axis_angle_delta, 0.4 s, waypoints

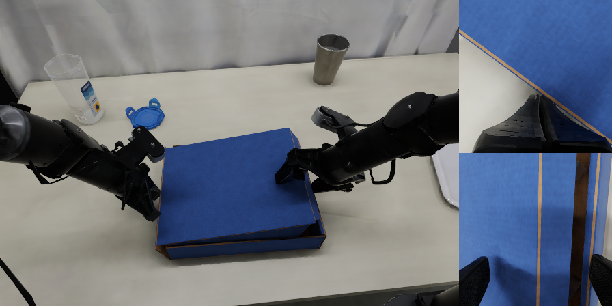R 236 -113 94, 20 51 -84, 1 -85 -52, 83. L 258 169 58, 21 -32 -92, -84 -55 0, 0. Camera -49 37 548, 63 -4 -78, -9 -100 -2

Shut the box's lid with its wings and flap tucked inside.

right position: 0.0 0.0 0.2; rotation: -0.81 0.56 -0.15 0.8; gripper: 8.3
left position: 0.0 0.1 0.0; rotation: -0.66 0.16 0.74 0.2
